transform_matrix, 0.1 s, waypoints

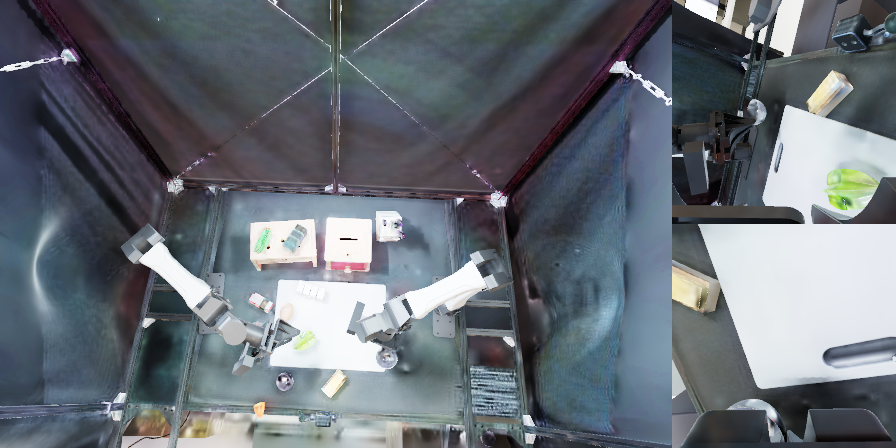R -147 -191 88, -24 13 -96, 91 -31 -27, 3. L -118 95 150, -27 -87 -42, -21 48 -85, 55. Camera -277 -31 1345, 39 1 -92, 2 -100 0
right matrix: 0.335 0.911 -0.241 -0.147 0.941 -0.312 0.130 -0.191 0.043 -0.271 -0.962 0.088; gripper: 0.003
left matrix: -0.939 -0.207 -0.274 -0.118 0.148 0.476 -0.867 0.095 0.310 -0.855 -0.417 0.150; gripper: 0.055

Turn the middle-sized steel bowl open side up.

right matrix: 0.380 0.900 -0.213 -0.134 0.924 -0.359 0.130 -0.166 0.041 -0.246 -0.968 0.097; gripper: 0.000
left matrix: -0.957 -0.067 -0.284 -0.117 0.201 0.554 -0.808 0.109 0.211 -0.830 -0.516 0.138; gripper: 0.063
